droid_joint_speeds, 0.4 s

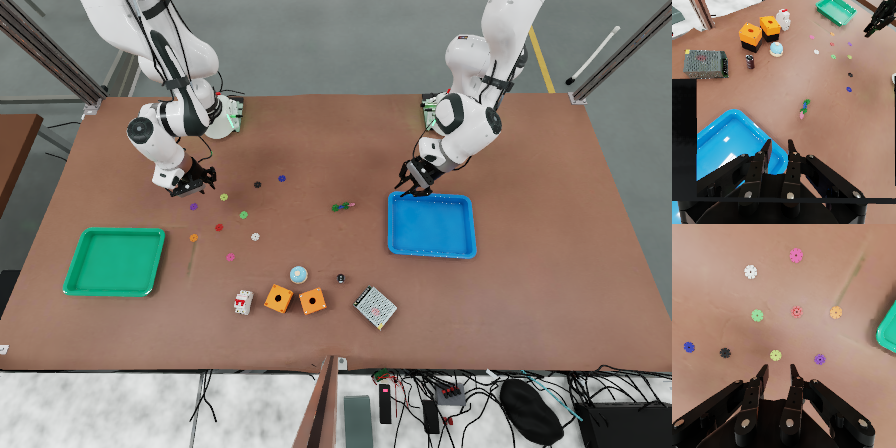R joints 8 -13 -1 -158 2 145 -21, 374 -471 127, -1 0 -100, 44 -90 0, 38. L joints -22 -8 -9 -148 -53 152 66, 420 243 194, 11 -49 -87, -80 -57 22, 30. Camera 848 29 1043, -34 -1 -94, 0 100 -1

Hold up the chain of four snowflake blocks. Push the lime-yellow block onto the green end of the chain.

[0.06, 0.27, 0.01, -0.10, 0.04, 0.37, -0.07, 0.58, -0.16, 0.28, -0.02, 0.08, -0.66, 0.12, 0.82, 0.66]
